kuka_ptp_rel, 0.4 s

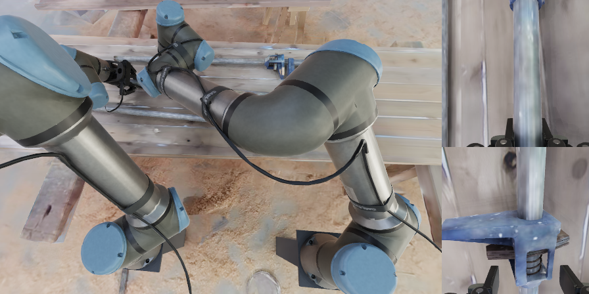R joints -40 -137 -65 -55 98 144, 605 276 70, 1 24 -97, -100 5 0, 64. L joints -54 -116 -114 -29 62 130, 618 427 34, 39 -31 -87, -91 5 -42, 26. Camera 67 -1 758, 36 7 -93, 8 -100 -4

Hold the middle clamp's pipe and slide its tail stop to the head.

R: PTP_REL {A1 0.15, A2 -0.81, A3 -0.14, A4 1.01, A5 -0.03, A6 0.15}
R: GRIP(64.2)
L: GRIP(0.2)
